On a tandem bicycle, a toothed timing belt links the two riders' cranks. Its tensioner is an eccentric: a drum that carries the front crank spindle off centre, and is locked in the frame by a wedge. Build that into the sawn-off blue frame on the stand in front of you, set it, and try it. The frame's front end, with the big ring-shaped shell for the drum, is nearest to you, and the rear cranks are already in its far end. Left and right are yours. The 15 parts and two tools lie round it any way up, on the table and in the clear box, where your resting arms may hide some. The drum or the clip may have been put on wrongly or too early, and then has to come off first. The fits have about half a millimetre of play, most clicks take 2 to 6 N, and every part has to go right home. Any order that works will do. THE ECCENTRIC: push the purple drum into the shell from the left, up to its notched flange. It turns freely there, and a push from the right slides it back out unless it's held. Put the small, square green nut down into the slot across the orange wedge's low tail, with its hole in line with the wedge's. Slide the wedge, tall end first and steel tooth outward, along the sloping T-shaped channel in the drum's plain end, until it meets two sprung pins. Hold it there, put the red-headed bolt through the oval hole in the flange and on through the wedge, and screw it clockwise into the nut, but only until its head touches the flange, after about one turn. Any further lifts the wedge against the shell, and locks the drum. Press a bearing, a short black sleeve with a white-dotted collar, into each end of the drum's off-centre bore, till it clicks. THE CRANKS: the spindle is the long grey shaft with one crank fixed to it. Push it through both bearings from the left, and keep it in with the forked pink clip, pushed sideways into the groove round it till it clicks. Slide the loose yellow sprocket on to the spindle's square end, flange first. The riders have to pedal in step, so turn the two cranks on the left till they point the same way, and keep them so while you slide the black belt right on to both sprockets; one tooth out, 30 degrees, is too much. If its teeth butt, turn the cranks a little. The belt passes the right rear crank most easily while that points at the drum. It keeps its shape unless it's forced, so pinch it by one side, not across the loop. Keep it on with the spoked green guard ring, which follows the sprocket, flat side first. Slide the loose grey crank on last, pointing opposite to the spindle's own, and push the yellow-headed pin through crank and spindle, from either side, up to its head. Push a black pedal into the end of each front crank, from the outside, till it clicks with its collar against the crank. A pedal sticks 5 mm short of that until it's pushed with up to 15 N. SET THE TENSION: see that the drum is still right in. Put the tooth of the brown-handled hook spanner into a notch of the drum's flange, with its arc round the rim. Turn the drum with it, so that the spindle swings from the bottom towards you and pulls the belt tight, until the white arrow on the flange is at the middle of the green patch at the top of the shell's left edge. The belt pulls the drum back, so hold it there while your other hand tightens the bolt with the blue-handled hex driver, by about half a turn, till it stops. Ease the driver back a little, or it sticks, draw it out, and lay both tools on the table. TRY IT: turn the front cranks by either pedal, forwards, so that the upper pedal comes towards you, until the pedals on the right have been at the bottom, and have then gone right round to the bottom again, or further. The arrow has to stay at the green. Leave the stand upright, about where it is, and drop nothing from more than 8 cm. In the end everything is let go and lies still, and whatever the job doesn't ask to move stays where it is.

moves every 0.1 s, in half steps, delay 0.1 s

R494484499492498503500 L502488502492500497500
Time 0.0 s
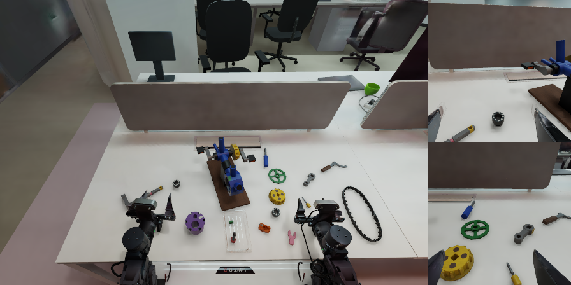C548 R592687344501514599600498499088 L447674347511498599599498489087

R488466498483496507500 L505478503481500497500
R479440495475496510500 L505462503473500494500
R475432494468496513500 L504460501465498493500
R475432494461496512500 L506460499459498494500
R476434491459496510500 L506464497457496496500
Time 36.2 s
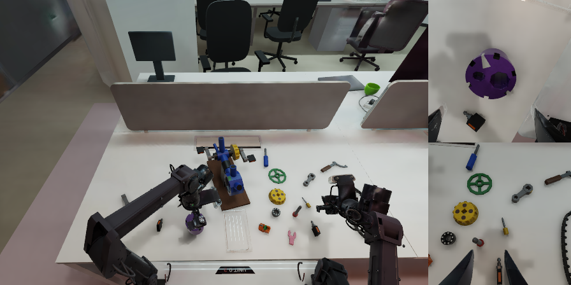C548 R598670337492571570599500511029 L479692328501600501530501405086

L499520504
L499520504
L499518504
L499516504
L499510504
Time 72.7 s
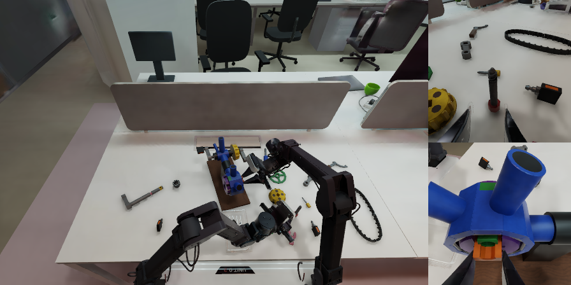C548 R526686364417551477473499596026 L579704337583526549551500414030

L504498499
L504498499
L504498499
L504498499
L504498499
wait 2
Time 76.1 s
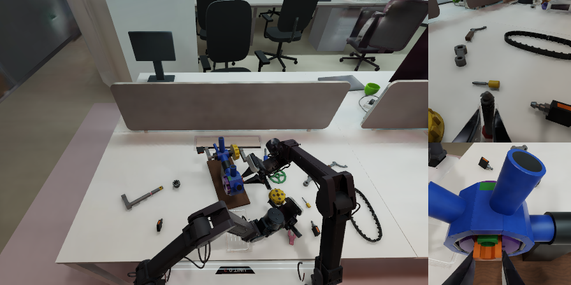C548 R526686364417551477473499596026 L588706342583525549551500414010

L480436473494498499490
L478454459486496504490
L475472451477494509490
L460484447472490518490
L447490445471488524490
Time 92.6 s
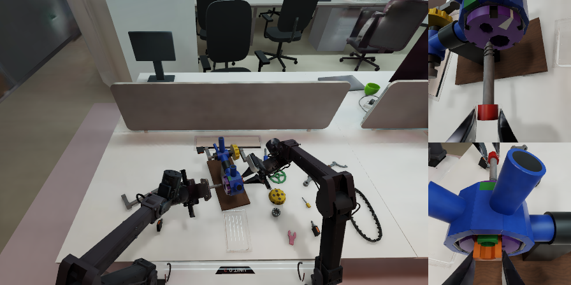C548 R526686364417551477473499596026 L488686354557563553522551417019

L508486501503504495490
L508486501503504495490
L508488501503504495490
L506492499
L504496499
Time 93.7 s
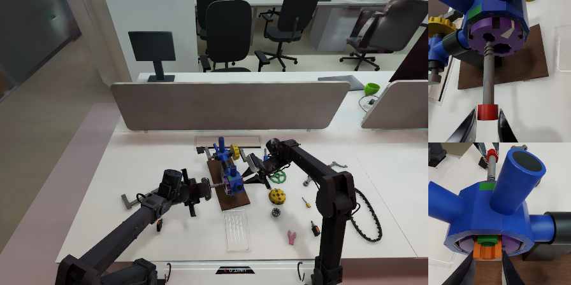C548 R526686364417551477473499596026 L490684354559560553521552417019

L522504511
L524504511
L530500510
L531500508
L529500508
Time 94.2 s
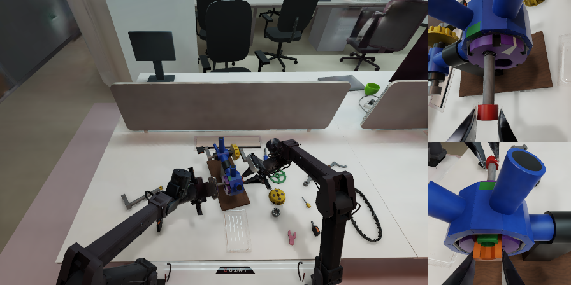C548 R527686364417551478473499596026 L496684356559560554521554418019

L529502508
L529502508
L527500508
L525498506
L523496505502500498490
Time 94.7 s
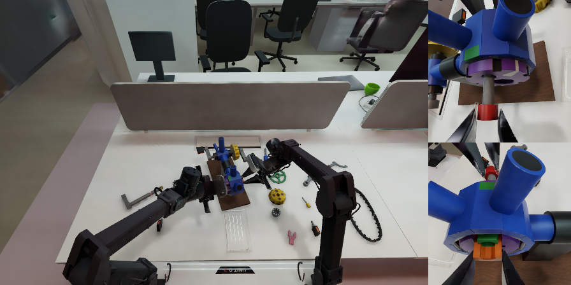C548 R527686364417551478473499596026 L503684357558561554520554418019

L519496503
L514494502
L514494502
L519494503
L521492503501502496490
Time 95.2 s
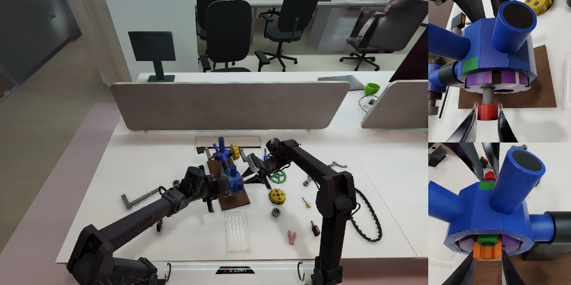C548 R527686364417551478473499596026 L506684358558560555521554419019

L517492504
L512492502
L510492501
L508492501
L508492499
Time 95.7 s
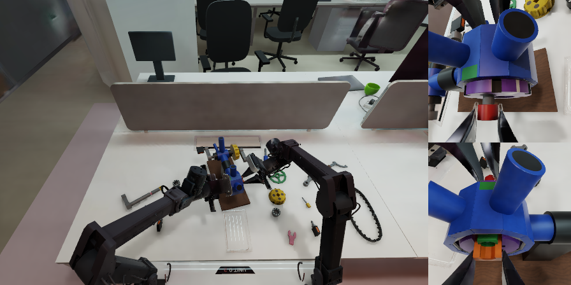C548 R527686364417551478473499596026 L507684359558560555520554418019

L508492499
L508492499
L506492499
L506494501
L506494501
L506494499
L504494499
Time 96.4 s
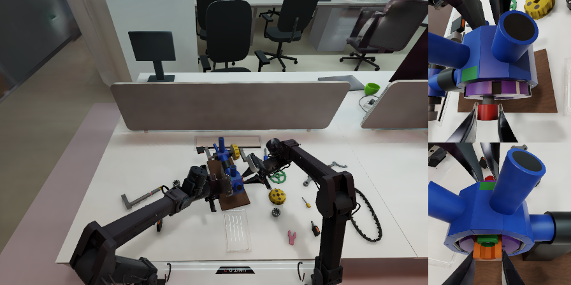C548 R527686364417551477473499596026 L507684359558560555521554419019

L504494499
L504494499
L504494499
L504496499
L504496499
L504496499
L504496499
L504496499
L504496499
L504496499
L504496499500500498514
L504496499500500498511
L498500500500498500509
L492508503
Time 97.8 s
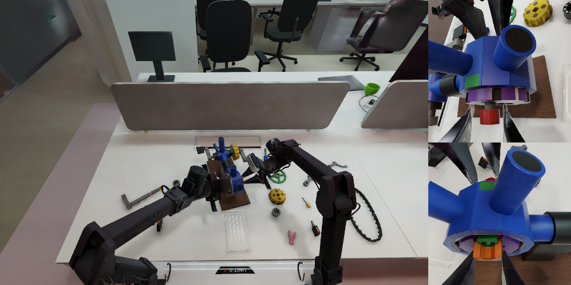C548 R526686364417551478473499596026 L509683358561558554521553418028

L492508503
L492508503
L481498495501498506500
L469488484501498506500
L456486474497496508500
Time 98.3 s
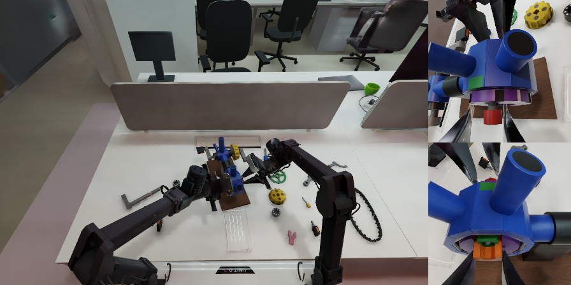C548 R526686364417551477473499596026 L509680357563555555521555419028

L443500468492492513500
L450520477488492516500
L464530489490492514500
L473540496490492514500
L475536498490492514500
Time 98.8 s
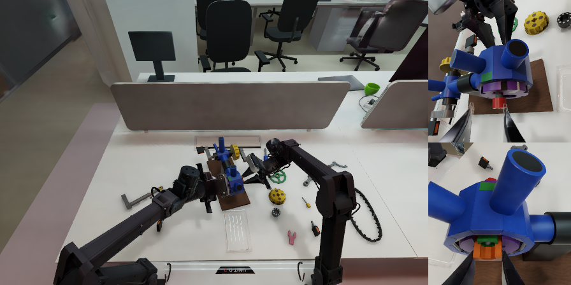C548 R526686364417551477473499596026 L505673353564554555521557420028

L475536498490492514500
L473536498490492514500
L480528501493494509500
L486518500497496507500
L494512499
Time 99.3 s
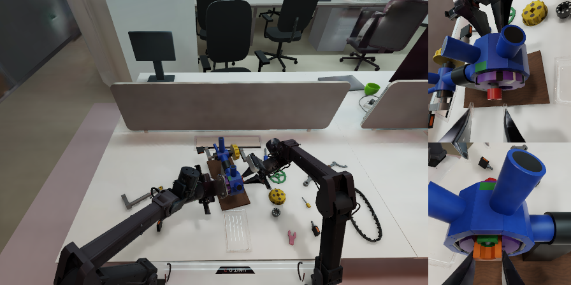C548 R526686364417551477473499596026 L503676353560558555520555419028

L496506501
hold
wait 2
L488488488495496495505
L474474477493494491505
L477472481487488480500
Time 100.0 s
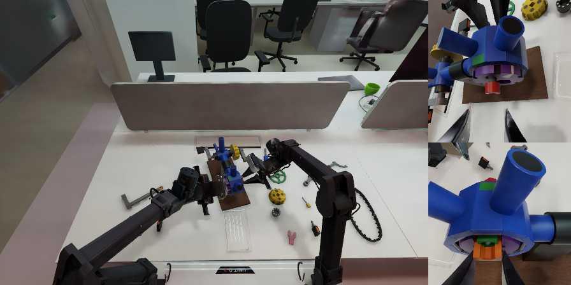C548 R526686364417551477473499596026 L501677352559559555522554419031

L486480490481486470500
L495490497477484467500
L501486504477482465500
L505484507476482463500
L505486509476482461500
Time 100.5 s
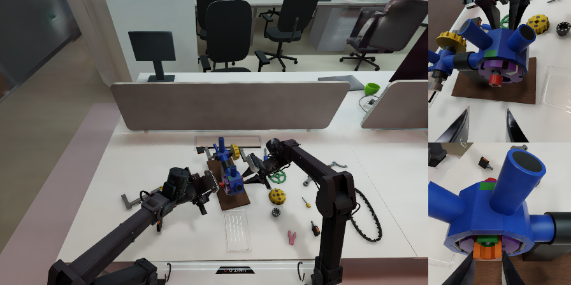C548 R526686364417551477473499596026 L497673351563555554542535416033

L508490511476484461500
L508490513476484463500
L506490513476484463500
L506490513476486463500
L506490513474486463500
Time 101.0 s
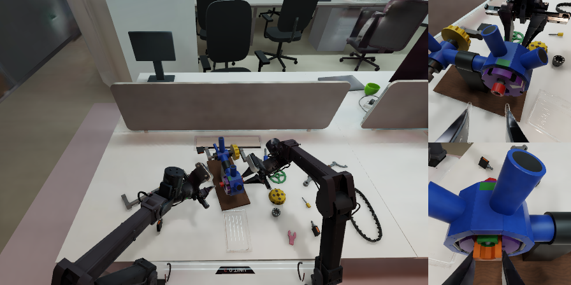C548 R526686364417551477473499596026 L498673354569548554559506419033

L506490513474488463500
L504490514474488463500
L502492514474488463500
L504490512474488463500
L502490512474490463500
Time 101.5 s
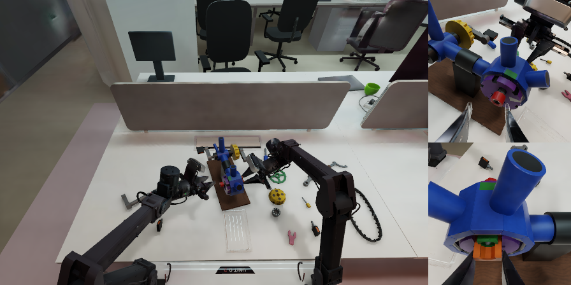C548 R526686364417551477473499596026 L498673357575540553565473429033

L502490512472492464500
L499492510472492464500
L501492508472492464500
L499492508470492464500
L497492508470494464500
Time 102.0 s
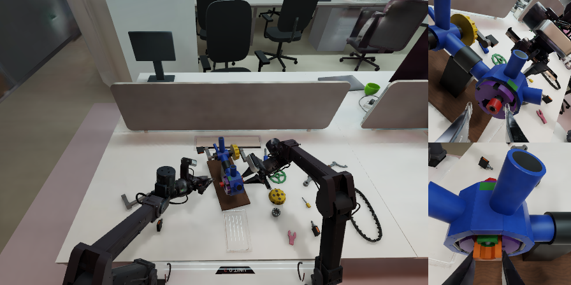C548 R526686364417551477473499596026 L497673360580532552559442444033

L497494507471496466500
L497494505471496466500
L497492505471496466500
L494494503469498466500
L494494503469498468500
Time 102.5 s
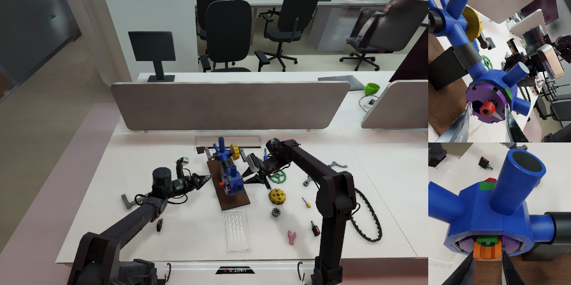C548 R526686364417551477473499596026 L495673362584524549544417465033

L494496499469500468500
L494498499469500468500
L493498497467502468500
L493496497467502470500
L493498495465502471500
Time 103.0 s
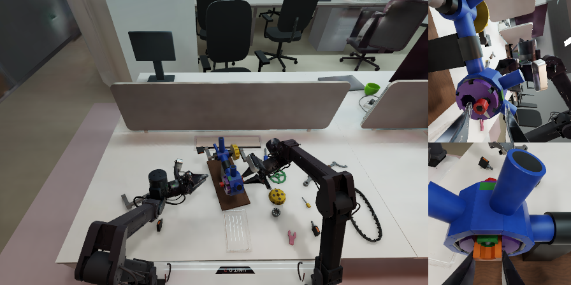C548 R526686364417551477473499596026 L493674362588516545523403490033

L491500493466502473500
L491502491466504473500
L493502491466504473500
L492502489464506475500
L492502489464506475500
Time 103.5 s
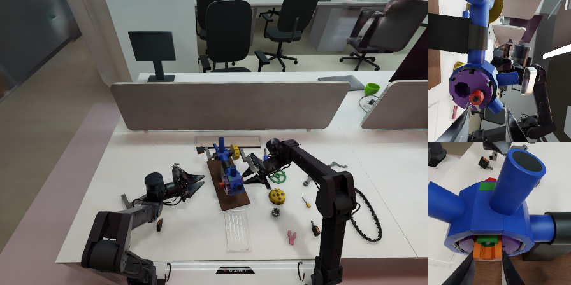C548 R526686364417551477473499596026 L491676361591510541503402518033

L492504487464506475500
L494504485462506477500
L494502485462508477500
L496506484463508479500
L498508484461508480500
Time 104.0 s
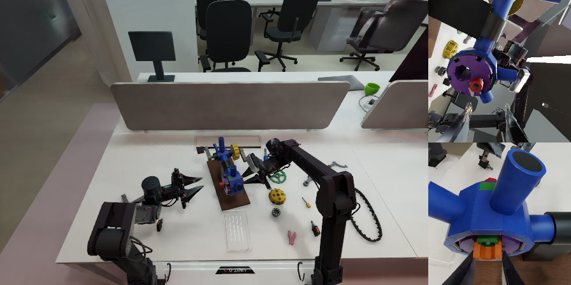C548 R526686364417551477473499596026 L489678359593505535488412546033

L500506484461508482500
L502508486461508482500
L506510485461508482500
L517510489461508483500
L527506492461508485500
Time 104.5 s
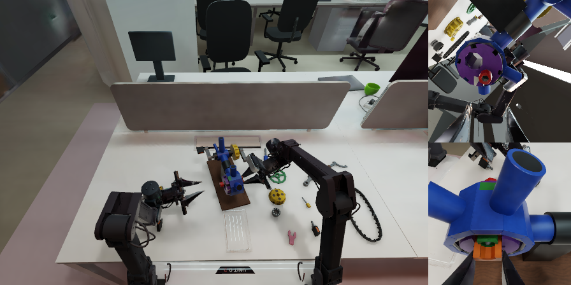C548 R526686364417551477473499596026 L489682356596502529480433572033

L530502500474506490500
L525500506489502496500
L520498509
L517498508498498498500
L517500508
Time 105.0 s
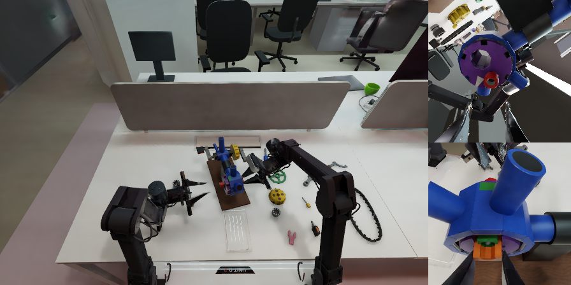C548 R526686364417551477473499596026 L495683355597501525480445581033

L515498508
L515498508
L513500506
L507500505
L501500504
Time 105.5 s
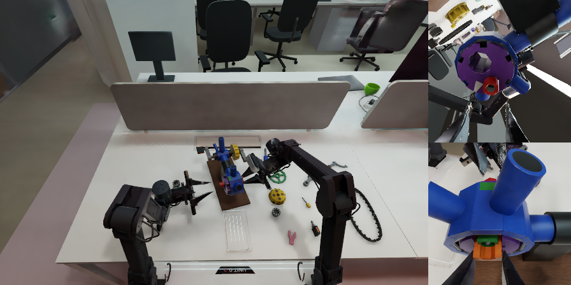C548 R526686364417551477473499596026 L499683356597500525479446581033

hold
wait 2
L515500508
L526502510
L528504510498498498500
L517504508
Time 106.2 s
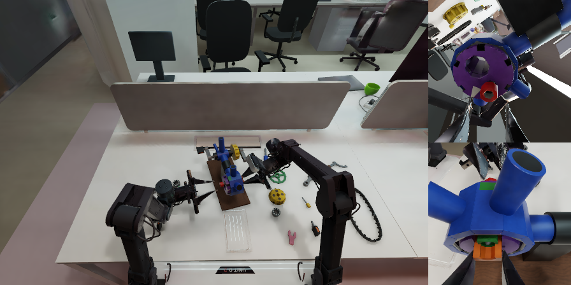C548 R526686364417551477473499596026 L502683357597500525479446582033

L515500506
L515496506
L515496506
L515498506
L515500504
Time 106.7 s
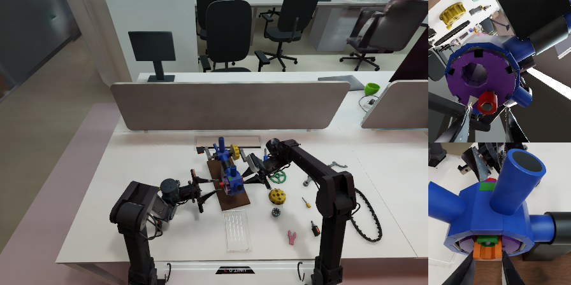C548 R526686364417551477473499596026 L506683359597500526478447582033

L510500503
L504500501
hold
L500500500500500500467
L500500500500500500467
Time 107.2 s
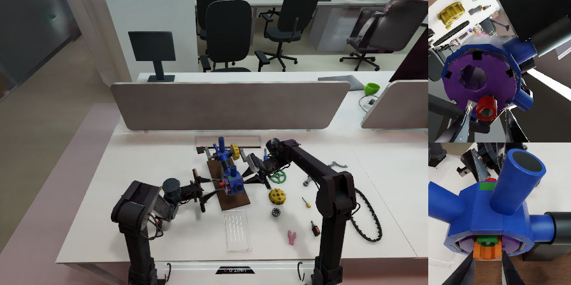C548 R526686364417551477473499596026 L507683359596500526478447582026

L500500500500500500480
L502500500500500500482
L500500500500500500482
L500500500500500500482
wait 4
L502500500546500513490
L502500500591500525490
L502500500620500533490
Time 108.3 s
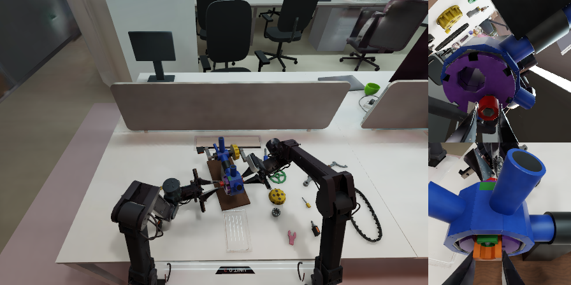C548 R527686364417551477473499596026 L507683359596500526480434572019

L502500500627500536490
L502500500629498536490
L502500500629498536490
L502500502629498536490
L502500502631498537490
